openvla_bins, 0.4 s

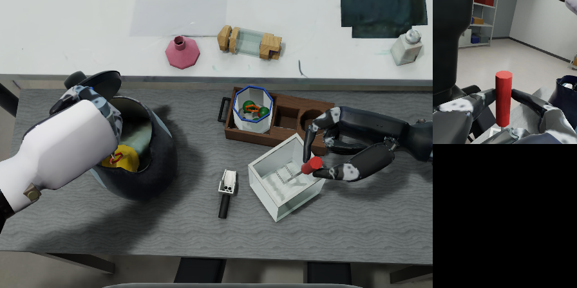R 124 28 696, -79 61 -2, -61 -78 9, 14, tips 0 102 165, -2 140 179, -10 98 117, -31 99 119, -48 100 120. L -159 -53 660, -15 -72 68, 99 -10 11, 15, tips -7 115 157, -7 157 166, 8 110 110, 33 113 109, 41 115 111. Camera 849, -8 -31 -95

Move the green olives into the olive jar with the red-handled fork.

131 137 146 135 125 129 0 128 128 128 128 128 128 128 128 128 128 128 128 128 128 128 128 128 128 128 128 128 0 128 128 128 128 128 128 128 128 128 128 128 128 128 128 128
